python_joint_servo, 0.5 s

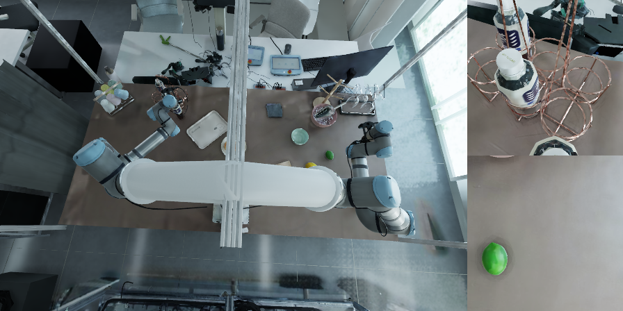R joints 93 -103 107 -94 127 -12, 394 -856 255, 2 -14 -99, 17 -98 14, 88. L joints -57 -114 -91 -107 -99 -69, 695 455 199, 47 19 -86, 38 -93 0, 32. Camera -142 -11 1583, 31 0 -95, 4 -100 1
right.servo_j([1.619, -1.803, 1.876, -1.642, 2.213, -0.206])
right.gripper.move(0.088)
left.servo_j([-1.003, -1.984, -1.596, -1.870, -1.731, -1.212])
left.gripper.move(0.032)

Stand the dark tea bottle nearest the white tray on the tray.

left.servo_j([-1.041, -1.990, -1.664, -1.788, -1.758, -1.181])
left.gripper.move(0.009)
